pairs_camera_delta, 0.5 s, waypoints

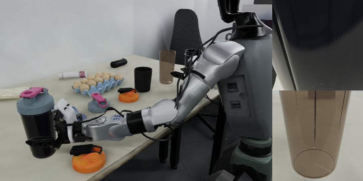R 203 -92 1135, -72 -26 65, 70 -27 67, 82. L -270 114 634, -99 7 8, 5 -37 93, 81. Camera 411, 0 -93 -37

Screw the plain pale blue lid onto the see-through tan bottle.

R: position x=+0 y=+0 z=+0 rotation rx=-0.1 ry=+0.0 rz=+0.1 grip=+1 | L: position x=+13 y=-13 z=-4 rotation rx=+0.5 ry=-0.8 rz=+1.9 grip=+1
